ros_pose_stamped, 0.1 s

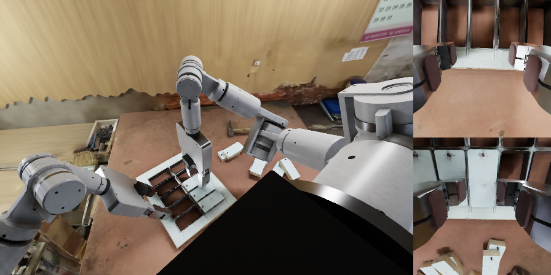R 407 -299 44, -1 -1 -100, 100 -10 -1, 63. L 421 -122 39, -2 -42 -91, -100 6 0, 102. Base. Head -41 47. Camera 47 -38 774, 51 -45 -73, -66 -75 0
right_pose: {position: {x: 0.4070, y: -0.2992, z: 0.0440}, orientation: {x: 0.741, y: 0.671, z: -0.005, w: 0.001}}
right_gripper: {position: 0.0633}
left_pose: {position: {x: 0.4208, y: -0.1217, z: 0.0392}, orientation: {x: 0.669, y: -0.711, z: 0.149, w: 0.157}}
left_gripper: {position: 0.1020}
base: {forward: 0.0000, left: 0.0000, turn_left: 0.000}
head: {pan: -0.716, tilt: 0.817}

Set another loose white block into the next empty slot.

right_pose: {position: {x: 0.4075, y: -0.2968, z: 0.0456}, orientation: {x: 0.741, y: 0.672, z: -0.004, w: 0.001}}
right_gripper: {position: 0.0564}
left_pose: {position: {x: 0.4207, y: -0.1216, z: 0.0390}, orientation: {x: 0.669, y: -0.711, z: 0.149, w: 0.157}}
head: {pan: -0.714, tilt: 0.818}
